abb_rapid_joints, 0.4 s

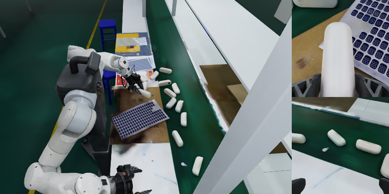R joints -131 -62 167 -129 20 48 77, 254 -408 242, 76 31 -56, 39 -92 1, 82. L joints 155 -40 -133 -140 -38 44 -21, 280 279 81, 54 -29 -79, -55 -84 -6, 34. Camera 245 -683 995, 5 70 -71, 100 -7 0
T_ROB_R: MoveAbsJ [-131.0,-62.3,167.0,-129.1,19.8,48.4,77.4], vmax, fine, tool0;
T_ROB_R: g_MoveTo 82.4;
T_ROB_L: MoveAbsJ [155.2,-40.2,-133.1,-139.7,-37.6,43.7,-20.9], vmax, fine, tool0;
T_ROB_L: g_MoveTo 34.0;

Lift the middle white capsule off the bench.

T_ROB_L: MoveAbsJ [155.3,-19.9,-134.8,-134.7,-42.7,38.4,-20.6], vmax, fine, tool0;
T_ROB_L: g_MoveTo 22.7;
